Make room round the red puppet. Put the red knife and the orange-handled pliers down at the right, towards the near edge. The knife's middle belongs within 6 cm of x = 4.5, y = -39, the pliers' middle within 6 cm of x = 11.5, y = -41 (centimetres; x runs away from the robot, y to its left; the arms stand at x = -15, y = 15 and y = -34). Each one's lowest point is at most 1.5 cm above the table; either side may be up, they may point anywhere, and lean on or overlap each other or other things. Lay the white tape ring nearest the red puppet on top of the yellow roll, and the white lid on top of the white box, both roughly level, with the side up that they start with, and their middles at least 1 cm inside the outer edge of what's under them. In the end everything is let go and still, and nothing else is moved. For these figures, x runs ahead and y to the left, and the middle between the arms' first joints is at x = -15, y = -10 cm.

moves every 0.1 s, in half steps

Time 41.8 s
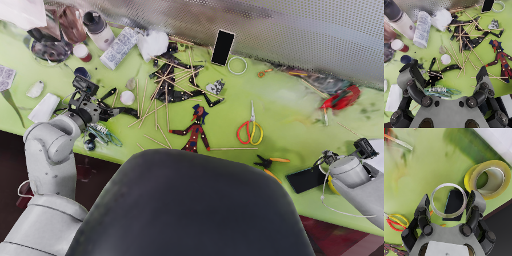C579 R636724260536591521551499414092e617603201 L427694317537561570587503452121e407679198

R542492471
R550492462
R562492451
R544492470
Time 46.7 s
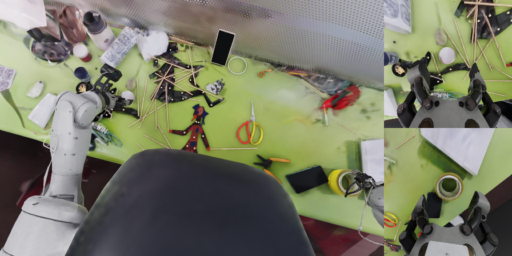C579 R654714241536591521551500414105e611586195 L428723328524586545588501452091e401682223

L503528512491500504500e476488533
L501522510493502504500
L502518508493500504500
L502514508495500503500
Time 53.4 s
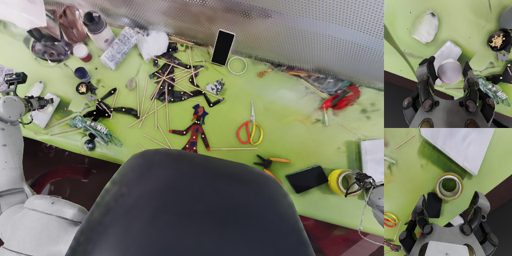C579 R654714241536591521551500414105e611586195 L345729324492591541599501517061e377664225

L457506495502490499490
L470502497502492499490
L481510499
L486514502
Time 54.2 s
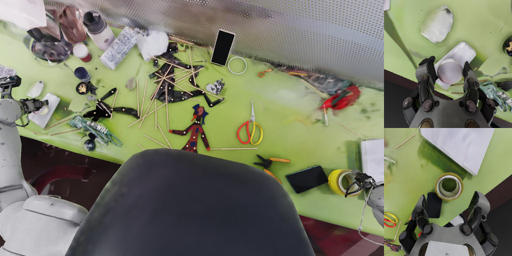C579 R654714241536591521551500414105e611586195 L337734323490591541597501523061e377664227

L496510499
L496512499
L496510499
L498504501
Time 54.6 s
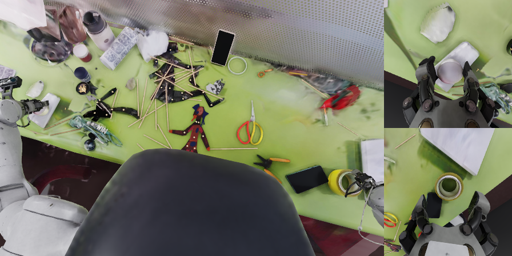C579 R654714241536591521551500414105e611586195 L336736323489591541597501523061e377664228

hold
hold
hold
L500498500500500500523
L500498500500500500523
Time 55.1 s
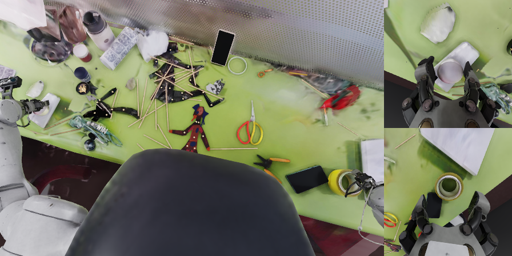C579 R654714241536591521551500414105e611586195 L336736323489591541597501523072e377664227

L502464485500500500517
L507432471
L507412457
L511412446
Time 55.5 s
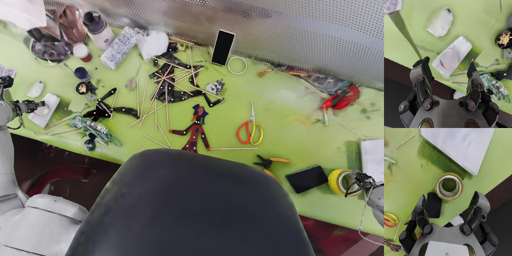C579 R654714241536591521551500414105e611586195 L338722317490591541597501523082e376662220

L511414437
L513416432
L507452457
L500484484e493486479
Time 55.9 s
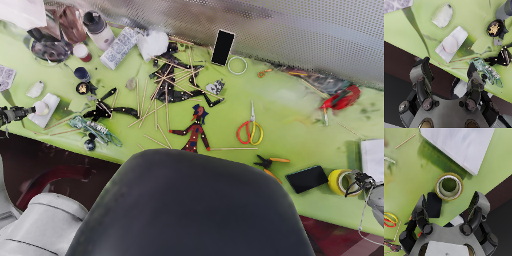C579 R654714241536591521551500414105e611586195 L340709308489590541597501523082e376661210

L501500496e492488492
hold
hold
hold
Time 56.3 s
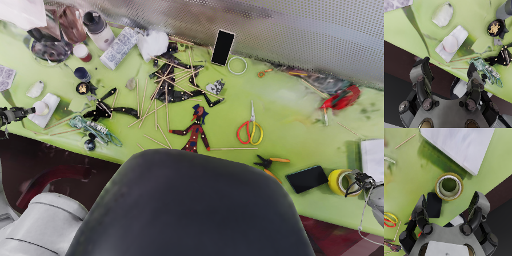C579 R654714241536591521551500414105e611586195 L340709307489590541597501523082e375659209

hold
hold
hold
hold
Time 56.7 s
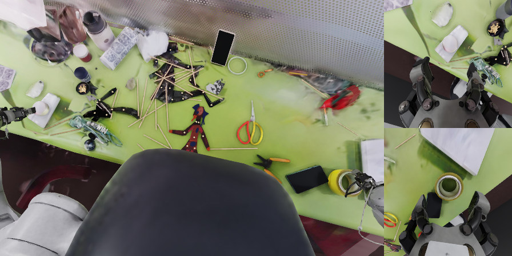C579 R654714241536591521551500414105e611586195 L340709307489591541597501523082e375659209

hold
hold
hold
hold
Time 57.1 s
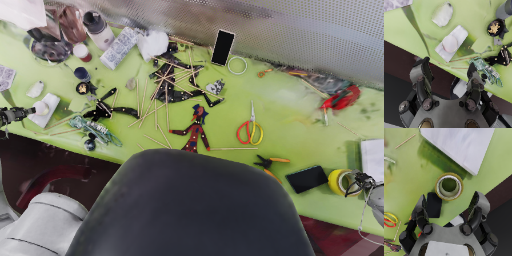C579 R654714241536591521551500414105e611586195 L340709307489591541597501523082e375659209

hold
hold
hold
hold
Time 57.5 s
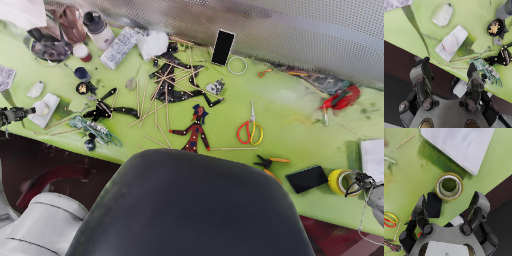C579 R654714241536591521551500414105e611586195 L340709307489591541597501523082e375659209

done
